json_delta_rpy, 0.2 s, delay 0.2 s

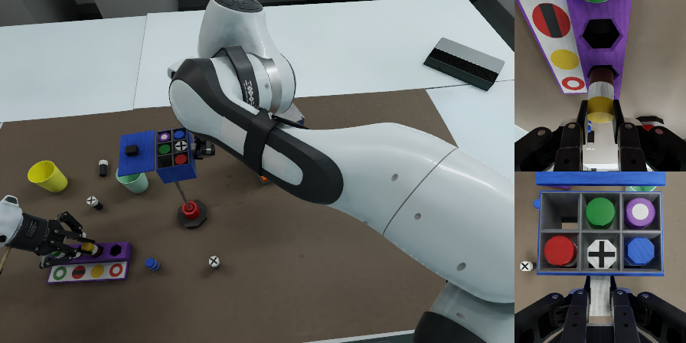R 534 92 268, -4 34 -94, 100 9 -1, 19. L 398 408 84, -5 -52 -85, 100 -10 0, 26. Camera 145 -5 810, 51 -5 -86, -10 -99 0

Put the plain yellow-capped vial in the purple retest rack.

{"right": {"position": {"x": -0.4, "y": -0.2, "z": -0.2}, "grip": 0.00}, "left": {"position": {"x": 0.3, "y": -0.8, "z": -3.5}, "grip": 0.00}}
